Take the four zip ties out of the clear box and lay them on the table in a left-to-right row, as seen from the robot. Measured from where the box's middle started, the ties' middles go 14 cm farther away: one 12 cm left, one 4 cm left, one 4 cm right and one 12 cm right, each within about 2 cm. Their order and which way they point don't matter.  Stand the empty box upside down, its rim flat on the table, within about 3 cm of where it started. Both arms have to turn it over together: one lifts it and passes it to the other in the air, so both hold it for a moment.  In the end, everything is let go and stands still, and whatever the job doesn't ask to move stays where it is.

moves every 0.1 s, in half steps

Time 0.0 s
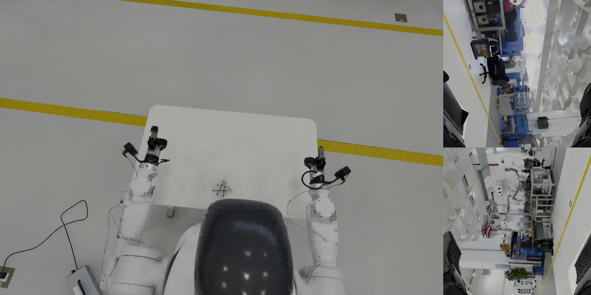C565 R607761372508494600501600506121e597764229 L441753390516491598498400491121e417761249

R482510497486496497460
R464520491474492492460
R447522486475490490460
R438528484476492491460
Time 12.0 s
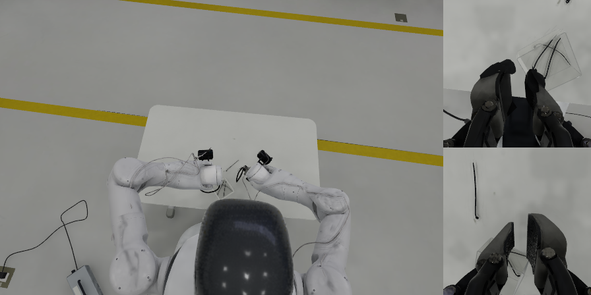C565 R543826365494592539574530440012e599724299 L494811355499595531600499505011e432705320

R544490487496492490500 L534534486494532520500e602464524
R545490486496494490500 L534536486494532520500e611464516
R545490486498494492500 L528534492496532524500
R541490487496492493500 L525534494495532522500
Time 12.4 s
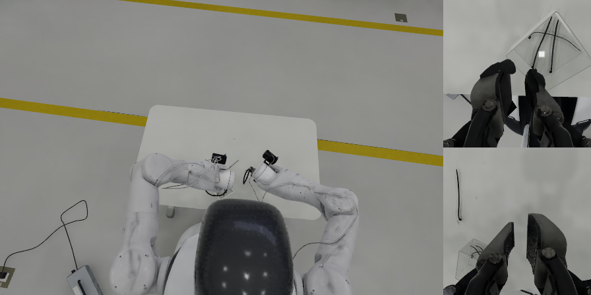C565 R552823363498593537579524443012e604719298 L500819351492596526597513482011e451701322

R541490487495492491500e512464504 L523532495494532520500
R534492491496492490500e504462510 L516526500496526517500e580494489
R528492492498492489500 L515522502498522513500e569496486
R519494493496492490500 L509518504499516510500
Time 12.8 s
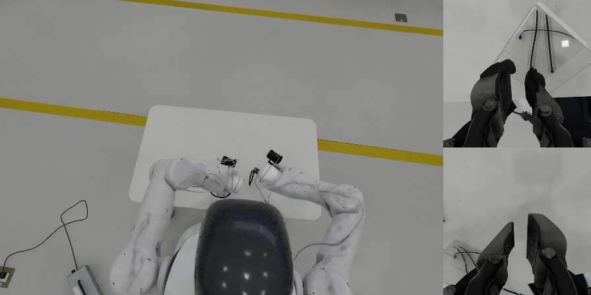C565 R559822361503594534583517447012e605713299 L504824350486596525591523465011e466701321

R516496492495492491500 L508516502499508506500
R510498496497494495500 L506512499
R507498496498494497500e488474512 L506510499
R509498495499494494500e485470514 L506512499
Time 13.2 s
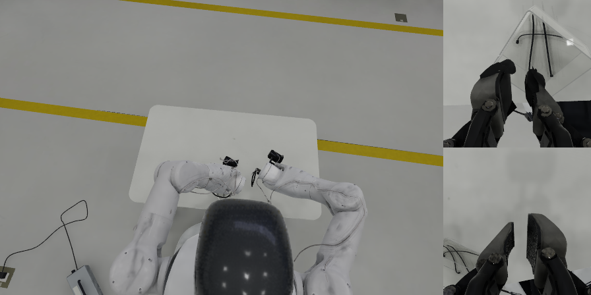C565 R562821360505595532586512450012e605710300 L505826351485596525590524463011e469703320

R510494496498494492500 L507514496
R507496496498492492500 L507514496
R510498494496492490500 L508514498
R504500495497494495500 L505510497
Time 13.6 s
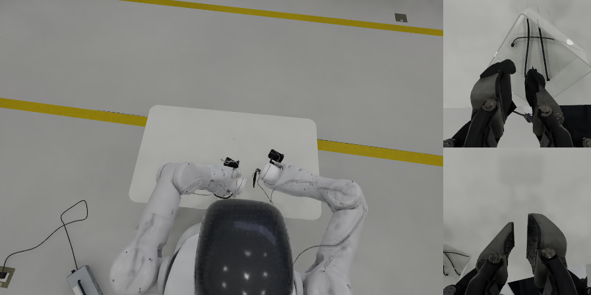C565 R564820359509595531588507453012e603707301 L506828350484596525590524463011e470705319

Re486484508 L503504498
Re488486507
hold
hold
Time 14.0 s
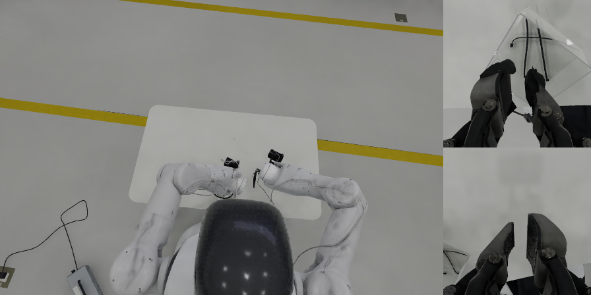C565 R564821359509595530589506454012e602705302 L506828350485596525590524463011e470705319

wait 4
L506502494491492494500
L510504489483482487500
L511502491481476484500
L512502493482474483500
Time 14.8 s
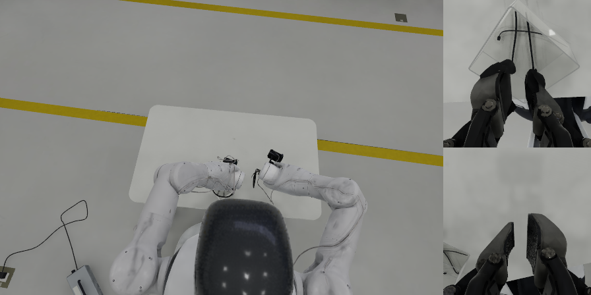C565 R564821359509595530589506454012e601705302 L509829348491599512595512472011e467707320

L513502490480474482500
L513502490480476482500
L506524499489486490500
L500546500498494497500
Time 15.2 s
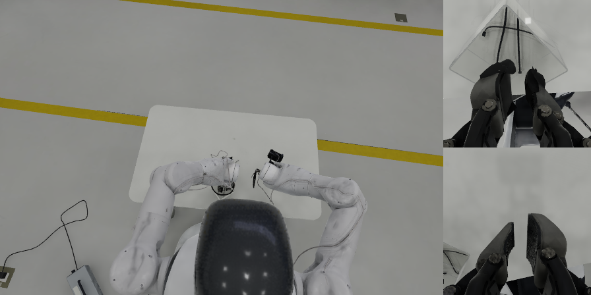C565 R564821359509595530589506454012e601705302 L511832347500600501599500484011e464711320

L500556496
L501552497
L499538498
L499526498
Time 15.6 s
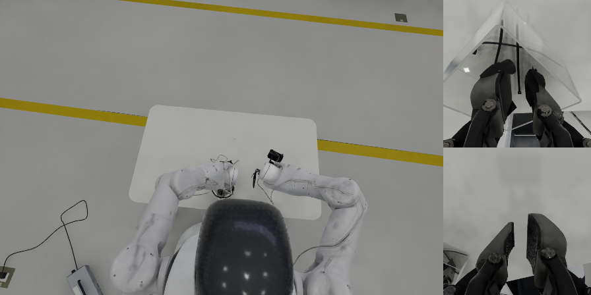C565 R564821359509595530589506454012e601705302 L511841346500600501599500484011e467719317

L500518500
L500514500
L500508500
L499508498
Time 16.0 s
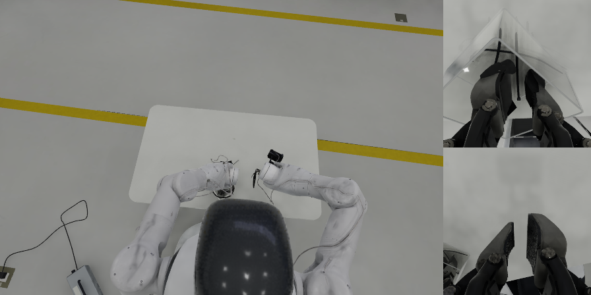C565 R564821359509595530589506454012e601705302 L511843347500600501599500484010e468721316

L498508497500502500490
L496506498500502500490
L497504495e493512497
L497502495e493512497
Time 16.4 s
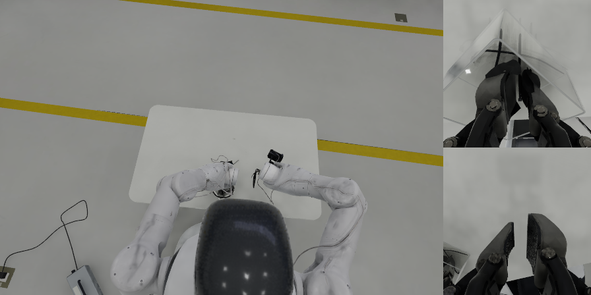C565 R564821359509595530589506454012e601705302 L511843347500600501599500483001e467722316

L498502492
L497502495
L495494496
L495486496
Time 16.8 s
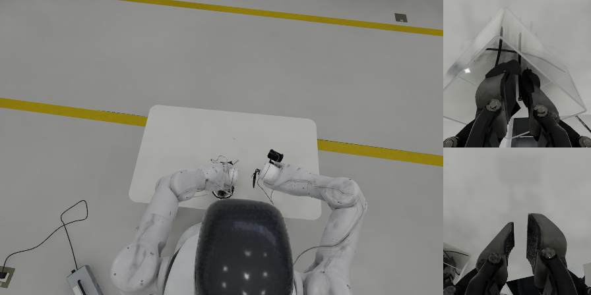C565 R564821359509595530589506454012e601705302 L511843345500600500599500483001e466721316

L498466501
L499450506
L500436507
L499430506
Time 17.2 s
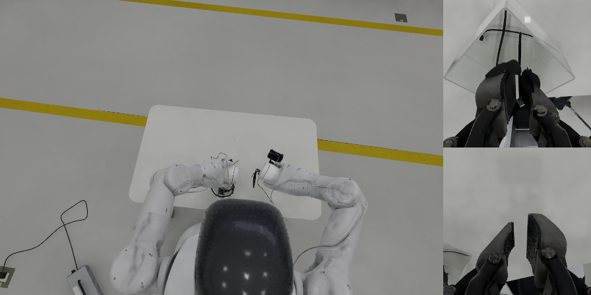C565 R564821359509595530589506454012e601705302 L511833345500600500599500483001e463714319

L499454506
L499482506
L497498502
L497498502
L497498502
L497498502
L498498504
